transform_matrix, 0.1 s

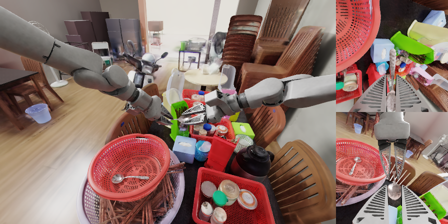R 555 -53 348, 31 76 -58, 91 -5 41, 35. L 566 18 326, 34 -57 -75, 90 -3 43, 23. Base. Camera 53 25 746, 81 1 -58, 1 -100 1
right matrix: -0.283 0.909 0.306 0.555 0.654 -0.051 0.755 -0.053 0.702 0.414 -0.580 0.348; gripper: 0.035
left matrix: 0.263 0.903 0.341 0.566 0.823 -0.026 -0.568 0.018 -0.504 0.430 -0.749 0.326; gripper: 0.023
base: 0.000 0.000 0.000

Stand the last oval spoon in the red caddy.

right gripper: 0.000
left matrix: 0.262 0.901 0.345 0.569 0.824 -0.023 -0.566 0.020 -0.502 0.432 -0.749 0.326; gripper: 0.026
